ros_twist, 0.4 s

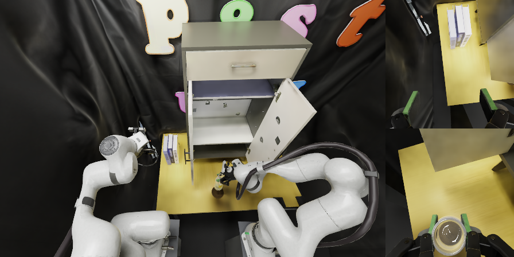R 340 -99 267, 9 66 -74, 98 -20 -5, 39. L 344 355 601, 46 -1 -89, 0 -100 2, 91. Camera -92 64 1339, 64 3 -77, 3 -100 -1

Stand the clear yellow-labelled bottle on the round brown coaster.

right_twist: {linear: {x: -0.046, y: -0.009, z: -0.101}, angular: {x: 0.00, y: 0.00, z: 0.12}}
right_gripper: {position: 0.000}
left_twist: {linear: {x: 0.000, y: 0.000, z: 0.000}, angular: {x: 0.00, y: 0.00, z: 0.00}}
left_gripper: {position: 0.091}
